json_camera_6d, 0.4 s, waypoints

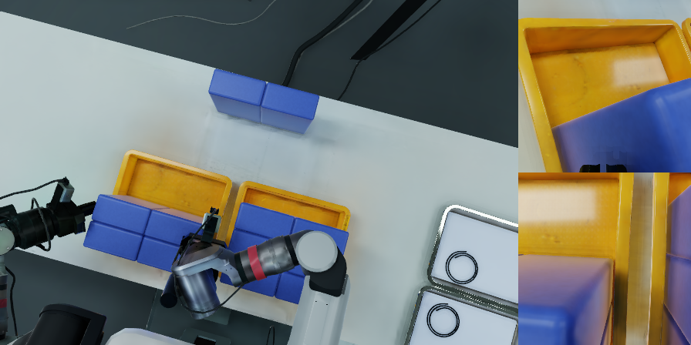R -141 183 1060, -3 -20 98, 96 25 8, 0. L -449 94 1084, 67 -26 70, 72 49 -50, 0. Camera 1269, -1 -8 -100
{"right": {"position": [-0.141, 0.183, 1.060], "rotation": [0.263, -0.948, -0.180, 0.964, 0.251, 0.084], "gripper": 0.000}, "left": {"position": [-0.449, 0.094, 1.084], "rotation": [0.214, -0.831, -0.514, 0.716, 0.492, -0.496], "gripper": 0.000}}

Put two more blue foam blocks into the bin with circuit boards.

{"right": {"position": [-0.131, 0.188, 1.060], "rotation": [0.266, -0.947, -0.179, 0.963, 0.253, 0.093], "gripper": 0.000}, "left": {"position": [-0.457, 0.093, 1.085], "rotation": [0.221, -0.833, -0.507, 0.709, 0.494, -0.503], "gripper": 0.000}}
